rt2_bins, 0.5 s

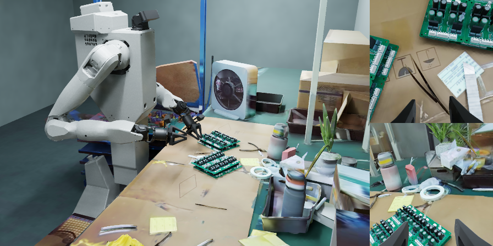R 399 -178 229, 93 35 -8, 33 -93 -16, 43. L 381 131 100, 64 -17 -75, -27 -96 -1, 31. Camera 949 -1727 898, -31 89 -34, 94 33 0

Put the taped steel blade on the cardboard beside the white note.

0 128 128 128 128 128 128 131 126 126 127 127 128 128 165
